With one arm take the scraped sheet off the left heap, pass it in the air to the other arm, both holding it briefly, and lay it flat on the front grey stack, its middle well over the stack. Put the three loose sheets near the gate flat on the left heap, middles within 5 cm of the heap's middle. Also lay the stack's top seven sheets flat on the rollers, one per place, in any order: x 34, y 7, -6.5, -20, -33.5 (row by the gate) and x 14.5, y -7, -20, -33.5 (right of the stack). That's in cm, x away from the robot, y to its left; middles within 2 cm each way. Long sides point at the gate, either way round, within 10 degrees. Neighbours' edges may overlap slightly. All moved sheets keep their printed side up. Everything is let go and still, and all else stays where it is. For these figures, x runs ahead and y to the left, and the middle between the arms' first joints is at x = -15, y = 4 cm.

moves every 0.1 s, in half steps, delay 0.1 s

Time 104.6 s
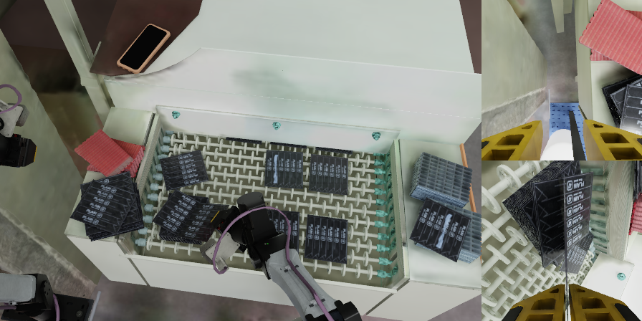C559 R484743354439563547445423532002 L377699377506589544599501485029

R498484502
R498484506
R499486508
R498490506
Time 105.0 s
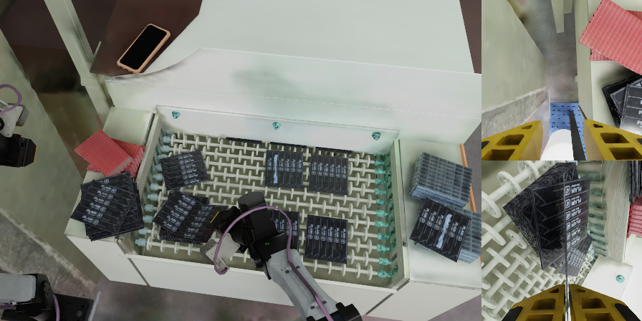C559 R483742354437563546446422532002 L377699377506589544599501485029

R500494504
R500496504
R500498504
R500498504
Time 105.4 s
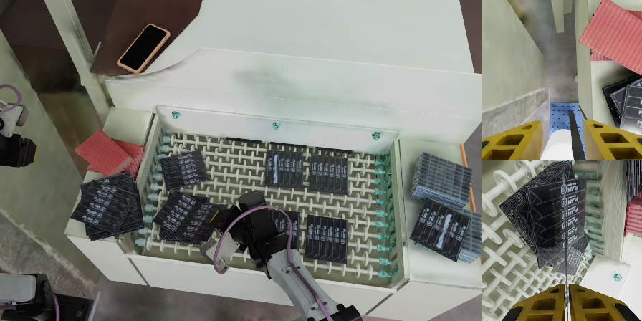C559 R483741354437562547446422532002 L377699377506589544599501485029

R500498504
hold
hold
hold
